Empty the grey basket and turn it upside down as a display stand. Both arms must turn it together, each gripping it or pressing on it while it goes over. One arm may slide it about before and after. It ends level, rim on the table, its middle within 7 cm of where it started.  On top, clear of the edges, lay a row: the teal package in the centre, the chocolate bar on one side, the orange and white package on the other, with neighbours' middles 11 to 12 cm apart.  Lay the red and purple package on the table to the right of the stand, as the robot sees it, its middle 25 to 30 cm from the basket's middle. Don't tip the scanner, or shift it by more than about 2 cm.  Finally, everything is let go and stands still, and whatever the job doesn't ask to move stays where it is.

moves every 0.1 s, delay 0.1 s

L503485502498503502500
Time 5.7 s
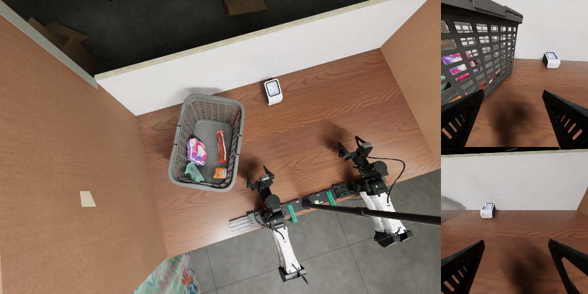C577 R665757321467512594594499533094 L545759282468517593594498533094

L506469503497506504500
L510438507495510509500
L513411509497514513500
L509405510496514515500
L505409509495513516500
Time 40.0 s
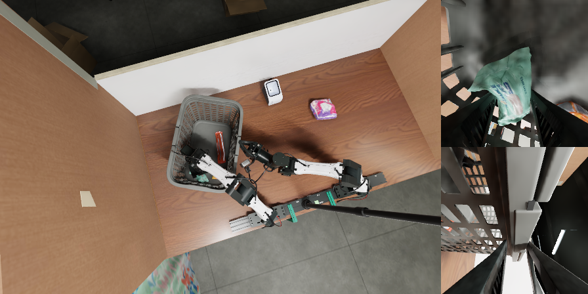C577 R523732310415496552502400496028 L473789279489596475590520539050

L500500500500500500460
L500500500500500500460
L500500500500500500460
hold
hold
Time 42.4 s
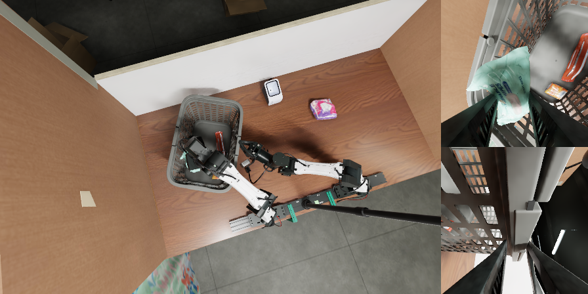C577 R523732310415496552502400496028 L468725287450586514584544532046

L483434453501496520490
L482450444496494516490
L481459436493492513490
L480473422489489509490
L477481414486487506490
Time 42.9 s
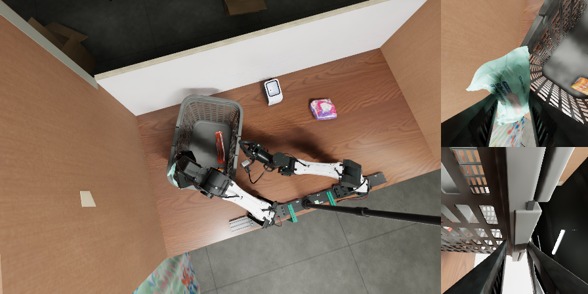C577 R523732310415496552502400496028 L458712267437578507574556536046

L477491411485487502490
L477498414484488500490
L481503432486491499490
L486502447489493499490
L494493471493497502490
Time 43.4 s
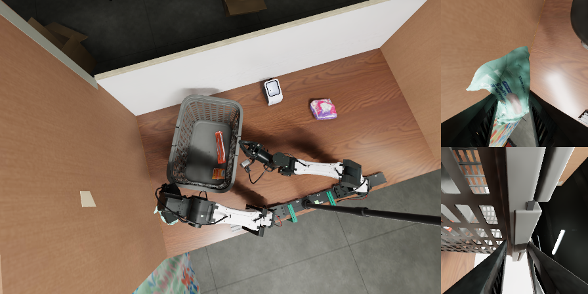C577 R523732310415496552502400496028 L448715233441579483570560539046

L499486486496499504490
L502484495497500505490
L502484497498500505490
L502484497498499505490
L503485497498499504490
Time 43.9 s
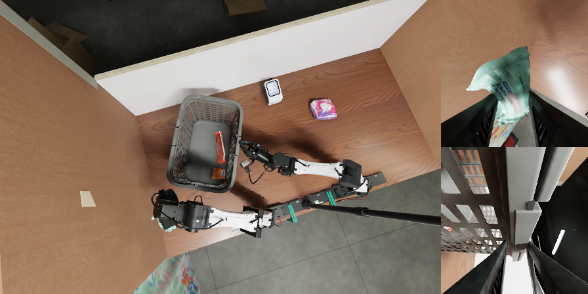C577 R523732310415496552502400496028 L446717228443579480570561537046

L503485498499499504490
L503486499500499504490
L503491500
L503494500
L503494500
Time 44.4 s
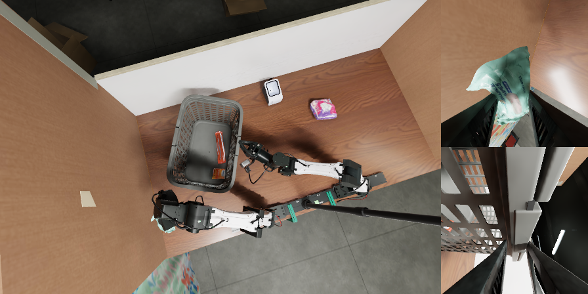C577 R523732310415496552502400496028 L446714227441578478568563537045

L503494500
L502495500
L502496500
L501497500
L501498500
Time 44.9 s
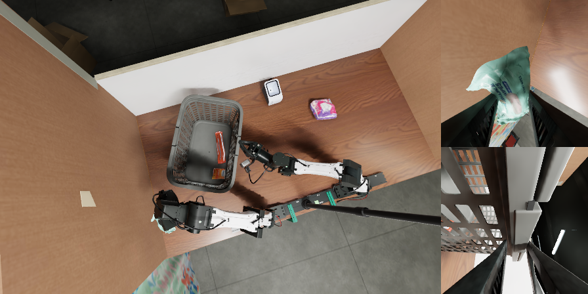C577 R523732310415496552502400496028 L447713227440577478568563537045

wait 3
R506500501
R512499503
R524499506 L498516502499501495490
R536498508500498500490 L497532503498501490490
R550499514499496499490 L495559504497501482490
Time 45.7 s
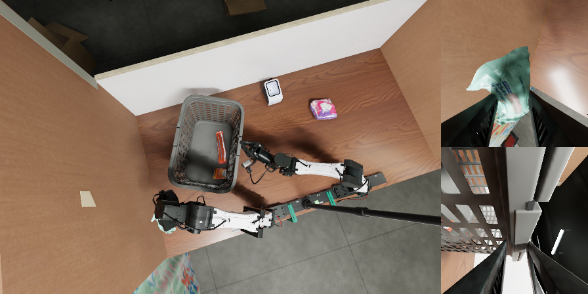C577 R524732310415495552503400496028 L447713227440577478567563538045

R559499518499494500490 L493584506496502475490
R565499520498492500490 L491602508495502472490
R567500518498489500490 L491613509495502470490
R566501515498486501490 L494614509496503471490
R564503510497483501490 L498610508496502473490
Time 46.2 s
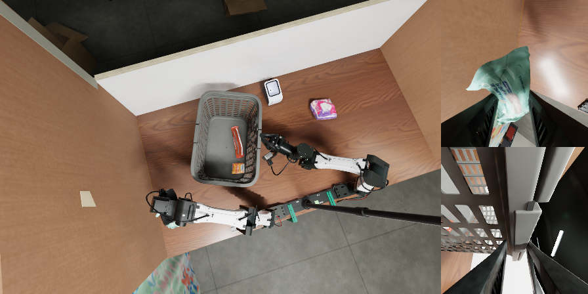C577 R550730319412496547502400495028 L445740228462589474582545535045

R562505507497481501490 L498600504498501477490
R560507504496479500490 L498593501500500480490
R559508502495478500490 L496591497503499484490
R558510501494478499490 L497592494504498486490
R558512500493479499490 L503583493504498488490
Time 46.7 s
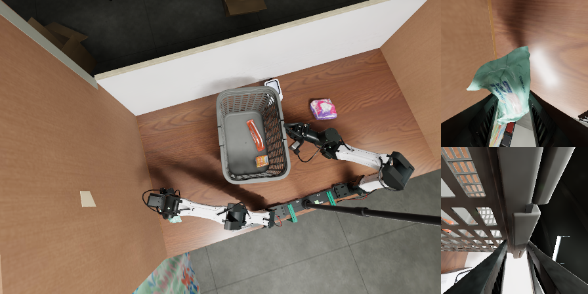C577 R573727328406494534504400493027 L442767229479594472589530533045

R557513500492480499490 L509575494502499488490
R558516500491483498490 L512561498502500490490
R559519500490486498490 L511554500502501491490
R560522499489489497490 L512545500501501491490
R560525499487492496490 L513538499501500491490
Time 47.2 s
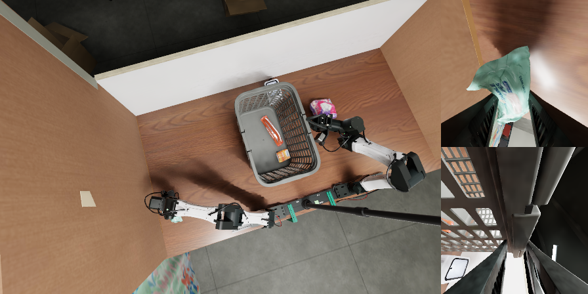C577 R598724335402490516508401488027 L440785227482595474589527536045

R559529500485495496490 L513533499501500491490
R558531503483497497490 L512531499501501492490
R550532506482498497490 L511531499501500492490
R543533509479500497490 L511530499501500492490
R531536510477501497490 L510525499501500493490
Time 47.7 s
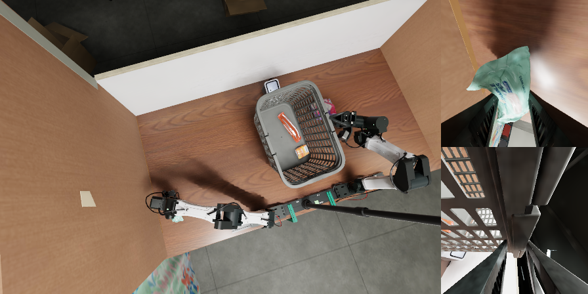C577 R624720336401490507509402480027 L441790228484595475590524536045

R523539512476502498490 L507516499501500495490
R513540512476503499490 L503506499
R507540514476504500490
R504539515476505500490
R503539516477506500490
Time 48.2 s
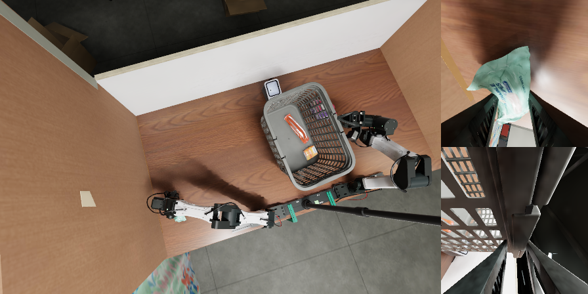C577 R631720334400492503507402481027 L443795227490596476591519537045

R503538517478506501490
R503536516479507501490
R503532515482507501490
R501523510487505501490
R501511507493504501490
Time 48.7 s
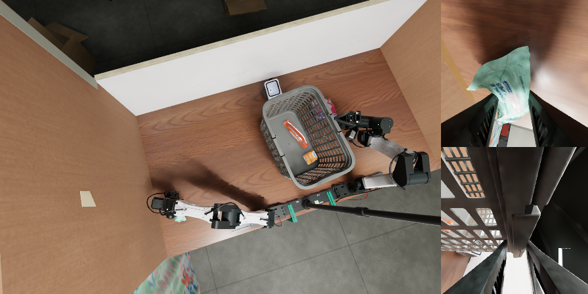C577 R632728337400494506505400495027 L443795227490596476591519537045

R500502506497503501490
R500499504498503501490
R500499503
R500499502
hold
